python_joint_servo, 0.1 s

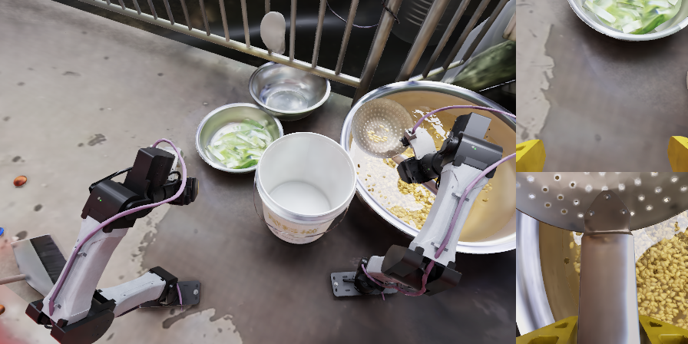R joints -32 76 99 -90 -15 -47, 235 -406 240, 46 3 -89, 28 -95 11, 30. L joints -32 63 89 -79 -14 -17, 219 218 259, 62 -11 -78, -18 -98 0, 71. Camera -146 8 896, 52 0 -85, -5 -100 -3
right.servo_j([-0.557, 1.332, 1.731, -1.573, -0.268, -0.813])
right.gripper.move(0.030)
left.servo_j([-0.565, 1.104, 1.560, -1.387, -0.240, -0.301])
left.gripper.move(0.071)

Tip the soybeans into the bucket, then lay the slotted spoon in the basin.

right.servo_j([-0.403, 1.333, 1.801, -1.549, -0.196, -0.713])
right.gripper.move(0.000)
